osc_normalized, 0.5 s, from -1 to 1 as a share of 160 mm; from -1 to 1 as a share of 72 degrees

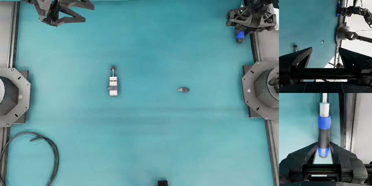R 218 -386 18, -6 0 -100, -15 -99 1, 25. L 186 137 231, 0 -83 -55, 1 -55 83, 63. Camera -153 -2 784, 20 -1 -98, -3 -100 0

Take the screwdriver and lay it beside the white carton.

[-0.003, -0.003, 0.043, -0.005, -0.001, -0.008, -0.50, 0.000, 0.000, 0.000, 0.000, 0.000, 0.000, -1.00]
